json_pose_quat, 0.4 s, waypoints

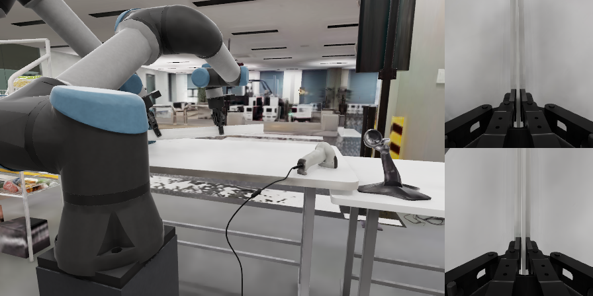R 865 -129 75, 11 -14 -98, -74 -67 1, 4. L 669 87 81, 28 -31 -91, -74 -67 -1, 4. Camera -298 -522 225, 93 31 -19, 31 -95 0
{"right": {"position": [0.865, -0.129, 0.075], "rotation": [0.039, 0.911, -0.403, 0.079], "gripper": 0.004}, "left": {"position": [0.669, 0.087, 0.081], "rotation": [0.084, 0.892, -0.397, 0.197], "gripper": 0.004}}

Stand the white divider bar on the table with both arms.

{"right": {"position": [0.853, -0.183, 0.066], "rotation": [0.051, 0.834, -0.545, 0.073], "gripper": 0.000}, "left": {"position": [0.735, 0.082, 0.073], "rotation": [0.119, 0.815, -0.537, 0.180], "gripper": 0.000}}
